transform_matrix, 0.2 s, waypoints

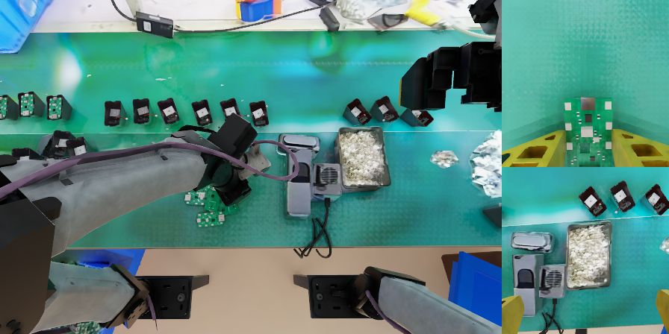R 274 -275 306, 47 -1 -89, -2 -100 0, 94. L 241 35 13, 12 -18 -98, -82 -57 0, 31. Camera 57 -3 561, 40 0 -92, 0 -100 0
right matrix: 0.885 -0.017 0.465 0.274 -0.014 -1.000 -0.010 -0.275 0.465 0.002 -0.885 0.306; gripper: 0.094
left matrix: 0.552 -0.825 0.123 0.241 -0.805 -0.565 -0.180 0.035 0.218 0.001 -0.976 0.013; gripper: 0.031

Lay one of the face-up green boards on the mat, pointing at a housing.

left matrix: 0.551 -0.825 0.123 0.241 -0.805 -0.565 -0.181 0.035 0.218 0.001 -0.976 0.013; gripper: 0.024
